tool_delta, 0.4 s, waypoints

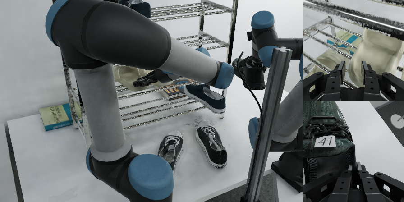R 469 513 1195, 29 83 47, 96 -26 -14, 5. L -43 522 1082, -75 50 42, 49 0 87, 27. Camera 787, 0 49 87, 100 0 0

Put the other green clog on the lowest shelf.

R500500500500500500495 L499499521500500500501
